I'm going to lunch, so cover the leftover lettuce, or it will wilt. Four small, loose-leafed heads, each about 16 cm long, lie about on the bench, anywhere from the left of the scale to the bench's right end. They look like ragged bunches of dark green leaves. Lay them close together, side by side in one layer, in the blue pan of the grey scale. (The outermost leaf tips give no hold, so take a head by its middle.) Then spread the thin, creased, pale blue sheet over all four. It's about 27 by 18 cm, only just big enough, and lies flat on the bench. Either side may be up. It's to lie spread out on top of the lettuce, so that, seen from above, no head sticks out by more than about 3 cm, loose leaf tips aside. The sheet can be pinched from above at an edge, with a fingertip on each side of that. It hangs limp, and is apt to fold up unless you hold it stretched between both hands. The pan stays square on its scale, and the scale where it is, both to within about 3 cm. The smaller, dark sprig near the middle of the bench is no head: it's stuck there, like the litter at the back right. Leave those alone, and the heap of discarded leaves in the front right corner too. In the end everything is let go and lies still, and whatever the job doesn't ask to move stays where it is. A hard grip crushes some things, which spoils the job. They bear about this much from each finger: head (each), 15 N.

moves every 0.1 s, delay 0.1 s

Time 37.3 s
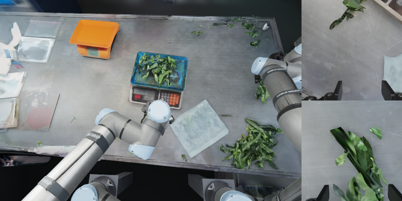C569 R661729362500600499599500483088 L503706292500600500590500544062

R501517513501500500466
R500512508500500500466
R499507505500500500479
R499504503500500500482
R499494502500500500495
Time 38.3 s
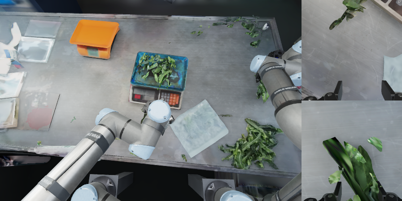C569 R661726365500600499599500483054 L503706292500600500590500544062

R456426506
R440432507
R436444508
R437455507
R448467505
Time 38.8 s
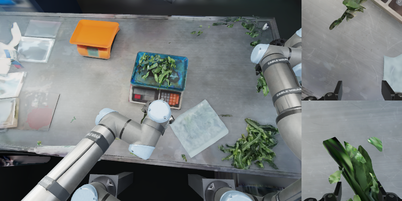C569 R648707367500600500599500483054 L503706292500600500590500544062

R459477503
R473485502
R484491501
R491495500
R495497500
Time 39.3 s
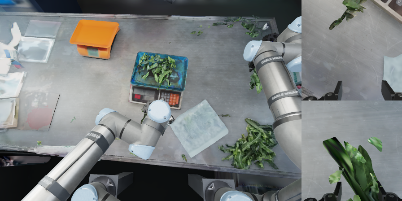C569 R637701368500600500599500483054 L503706292500600500590500544062

R497498500
R498499500
hold
hold
hold
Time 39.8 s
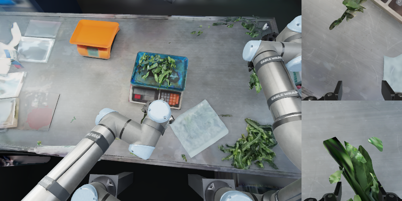C569 R636700368500600500599500483054 L503706292500600500590500544062

hold
R492499501
R482498502
R463496504
R446494506
R425492509
R409491511
R397490512
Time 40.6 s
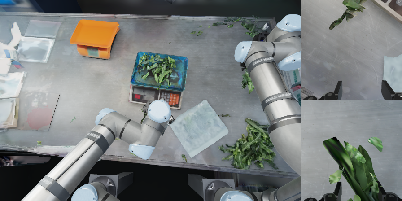C569 R624699369500600500599500483054 L503706292500600500590500544062

R390489512
R386488513
R384488513500501500500
R383488513
R383487514
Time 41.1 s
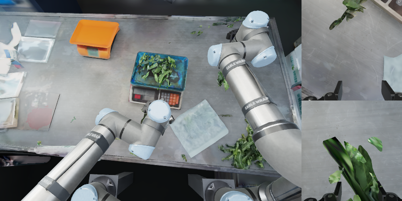C569 R587695373500600500598500483054 L503706292500600500590500544062

R383486514
R383488514
R385491513
R388493513
R405508511
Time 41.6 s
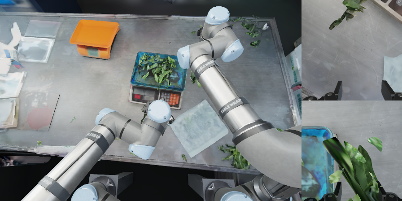C569 R552691376500600500598500482054 L503706292500600500590500544062

R421523509
R445539506
R463550505
R478548503
R488543501
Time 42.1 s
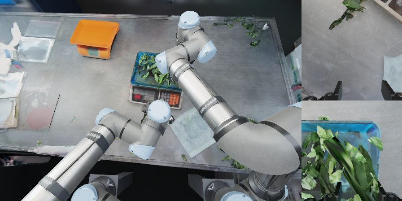C569 R533700378500600500598500482054 L503706292500600500590500544062

R494531501
R497521500
R499513500
R499508500
R499505500
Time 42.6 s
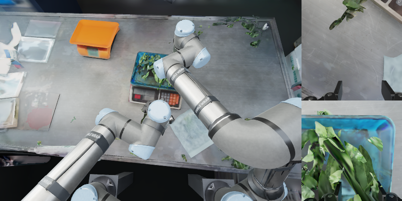C569 R532707378500600500598500482054 L503706292500600500590500544062

R500504500
R500503500
hold
hold
hold
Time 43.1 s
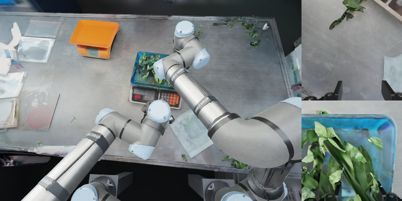C569 R532708378500600500598500482054 L503706292500600500590500544062

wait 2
R500500500500501500509
R500500500500501500509
R500492500500501500509
R500483500500501500509
R501465499
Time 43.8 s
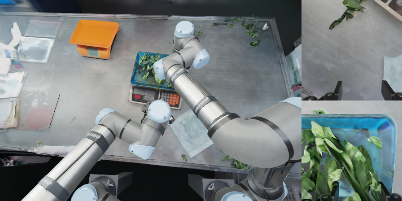C569 R532708378501600499598499481062 L503706292500600500590500544062

R502447499
R517446482503491501500
R532451465505483501500
R549470446507474502500
R561488433508468501500
